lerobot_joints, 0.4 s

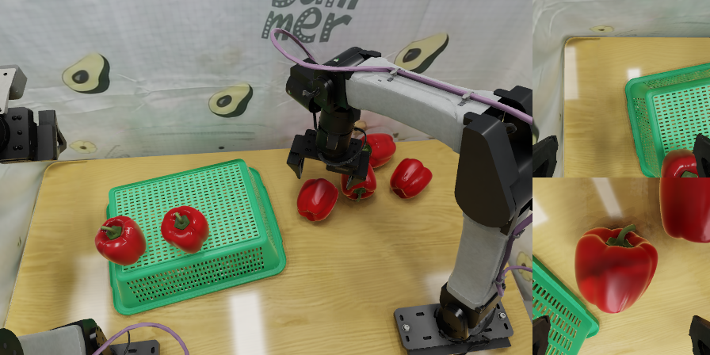R joints 32 109 89 -75 -6 54, 273 -120 121, -14 4 -99, -38 -93 2, 89. L joints 11 75 90 -79 7 12, 276 345 299, 45 -4 -89, -4 -100 2, 89. Camera -103 38 773, 51 -6 -86, -12 -99 0
{"right_j1.pos": 32.2, "right_j2.pos": 109.0, "right_j3.pos": 88.6, "right_j4.pos": -75.2, "right_j5.pos": -5.9, "right_j6.pos": 53.9, "right_grip.pos": 99, "left_j1.pos": 11.3, "left_j2.pos": 75.0, "left_j3.pos": 90.1, "left_j4.pos": -79.4, "left_j5.pos": 7.0, "left_j6.pos": 11.5, "left_grip.pos": 100}

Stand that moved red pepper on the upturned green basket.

{"right_j1.pos": 30.8, "right_j2.pos": 110.8, "right_j3.pos": 87.2, "right_j4.pos": -71.3, "right_j5.pos": -8.3, "right_j6.pos": 63.2, "right_grip.pos": 100, "left_j1.pos": 11.3, "left_j2.pos": 75.0, "left_j3.pos": 90.1, "left_j4.pos": -79.4, "left_j5.pos": 7.0, "left_j6.pos": 11.5, "left_grip.pos": 100}
